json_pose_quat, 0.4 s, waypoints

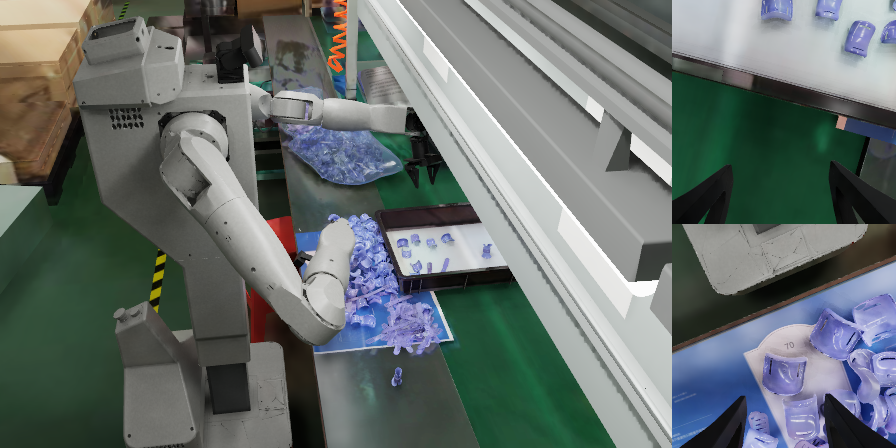R 308 -76 68, -19 8 -98, 38 92 0, 48. L 705 355 143, 10 -37 -93, -96 -27 0, 59. Camera 138 -1529 1304, 11 82 -56, 99 -14 0
{"right": {"position": [0.308, -0.076, 0.068], "rotation": [0.102, -0.194, -0.976, -0.020], "gripper": 0.048}, "left": {"position": [0.705, 0.355, 0.143], "rotation": [0.117, 0.782, -0.593, 0.153], "gripper": 0.059}}

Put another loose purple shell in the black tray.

{"right": {"position": [0.301, -0.076, 0.012], "rotation": [0.035, -0.205, -0.978, -0.006], "gripper": 0.049}, "left": {"position": [0.706, 0.355, 0.143], "rotation": [0.117, 0.782, -0.593, 0.154], "gripper": 0.061}}
